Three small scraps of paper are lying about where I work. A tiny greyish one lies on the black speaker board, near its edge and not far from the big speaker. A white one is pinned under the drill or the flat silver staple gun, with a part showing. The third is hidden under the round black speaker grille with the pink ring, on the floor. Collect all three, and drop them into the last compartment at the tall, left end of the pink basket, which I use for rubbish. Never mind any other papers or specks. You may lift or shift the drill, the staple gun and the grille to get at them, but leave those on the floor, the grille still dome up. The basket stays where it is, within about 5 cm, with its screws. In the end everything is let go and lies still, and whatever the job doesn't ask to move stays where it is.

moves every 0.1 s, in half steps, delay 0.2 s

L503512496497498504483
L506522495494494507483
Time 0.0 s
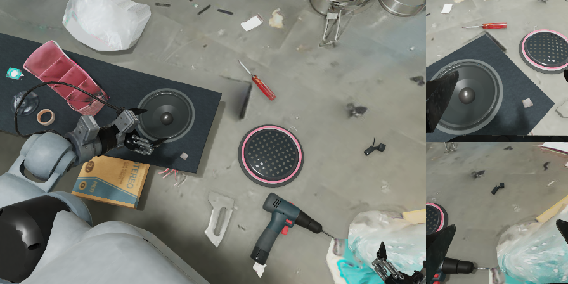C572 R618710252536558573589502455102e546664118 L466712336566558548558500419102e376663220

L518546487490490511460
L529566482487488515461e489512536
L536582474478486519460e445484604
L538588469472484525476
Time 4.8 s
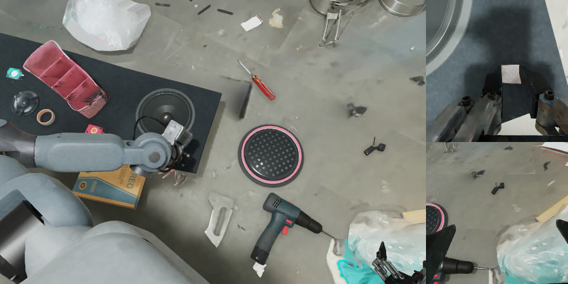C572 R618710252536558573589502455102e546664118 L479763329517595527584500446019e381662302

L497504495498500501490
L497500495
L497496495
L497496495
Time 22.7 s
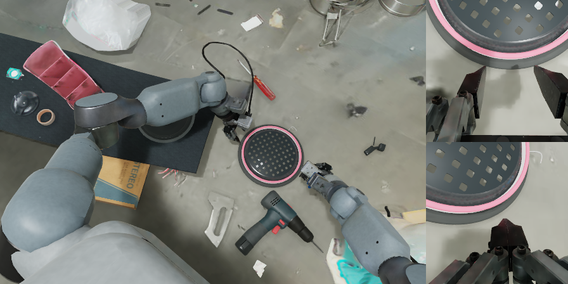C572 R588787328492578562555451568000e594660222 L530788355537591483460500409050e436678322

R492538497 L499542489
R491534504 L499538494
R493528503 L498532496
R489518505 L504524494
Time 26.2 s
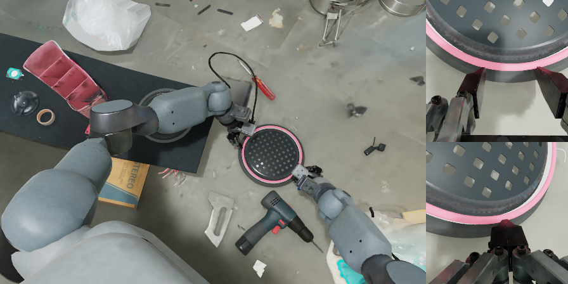C572 R583795328494579561555451568000e590666224 L533797352536592484460500408050e443682319

R504488500 L530484488
R511490499 L536484487
R523492493 L548486484
R530494493 L555490480
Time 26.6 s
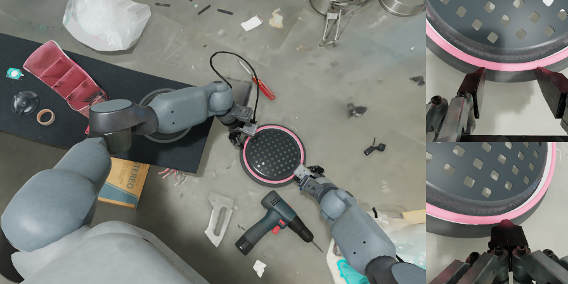C572 R584794328494579561555451568000e591665223 L534796351536592484460500408050e443681319

R537496489 L560492478
R540494490 L563492479
R541494489 L565492478
R541494489e502506486 L565492478
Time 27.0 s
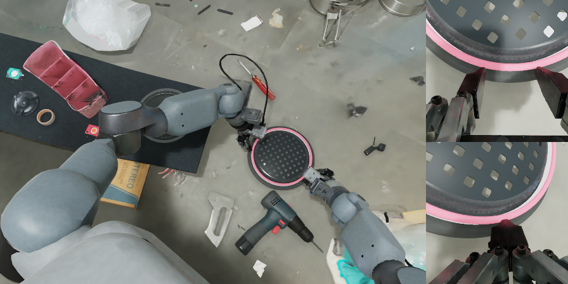C572 R592793325494579561555452568000e592664221 L542796349536592484460499408050e448682318

R540496490e502508486 L565492478
R540496490 L565490478
R540498490 L563492479
R540498490 L565492478
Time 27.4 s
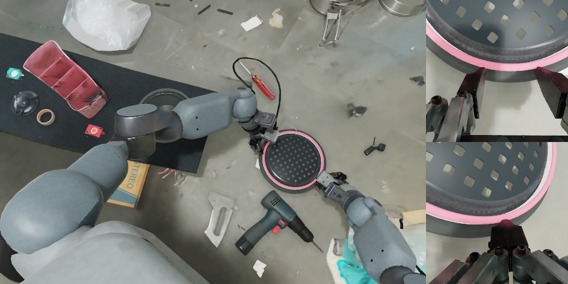C572 R602793322494579561554451568000e593665218 L552796345536592484460500408050e458682317

R537498489 L560492478
R531498492 L557490480
R522500496 L548492484
R517502499 L541494487
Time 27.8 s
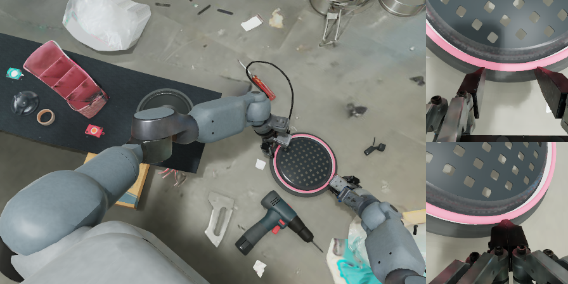C572 R613793318494579561554451568000e593665218 L563796341536592484460499408050e468681314

R504504503 L527500492
R498508505 L523504493
R490510507 L515506495
R488512508 L512506497
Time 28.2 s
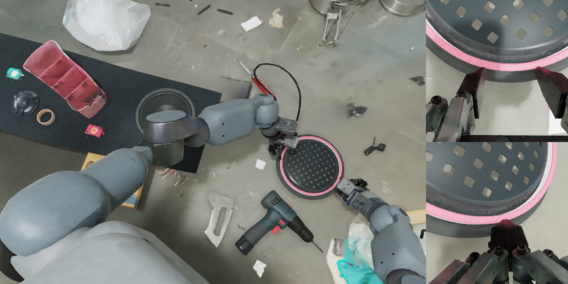C572 R619794316494579561554451568000e592667218 L569796340536592484460499408050e475680311

R495510504 L501502502
R508510498 L491500504
R517504494 L484494508
R528498489 L477494509
